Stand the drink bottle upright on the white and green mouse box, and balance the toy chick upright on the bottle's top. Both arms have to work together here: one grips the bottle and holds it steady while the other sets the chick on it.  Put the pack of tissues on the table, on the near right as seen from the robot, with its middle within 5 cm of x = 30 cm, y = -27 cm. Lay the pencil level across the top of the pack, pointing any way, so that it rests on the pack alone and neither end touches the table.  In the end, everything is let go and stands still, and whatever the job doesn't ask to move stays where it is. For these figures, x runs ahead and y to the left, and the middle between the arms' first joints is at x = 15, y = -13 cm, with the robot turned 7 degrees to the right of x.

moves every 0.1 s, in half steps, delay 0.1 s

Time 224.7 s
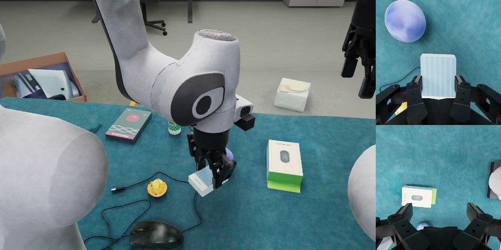C537 R579571374501600494490495401085e567483260 L514629369500600501557501418046e462477321

L544500463500514500490
L546504459500518500490
L546504461500516500490
L544504463500514500490
L544506463500518500490
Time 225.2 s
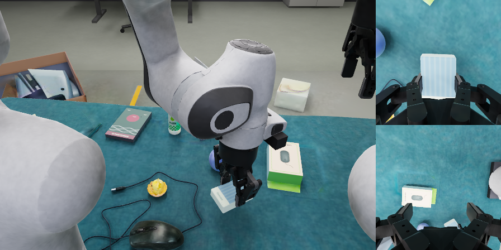C537 R579571374501600494490495401085e567483260 L525629359500600501546500411046e464478321

L544506459500516500490
L546510461500514500490
L544512463500514500490
L546514461500512500490
L540516466500512500490
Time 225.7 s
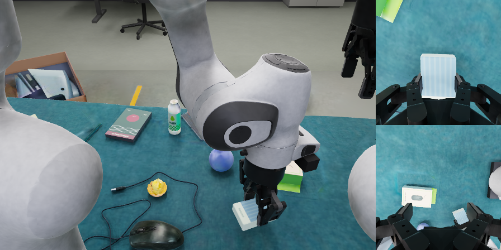C537 R579571374501600494490495401085e567483260 L538632347501600500530500405046e469480327

L533518474502512500490
L531520476500510500490
L523514485
L514516493502504500490
L508518496
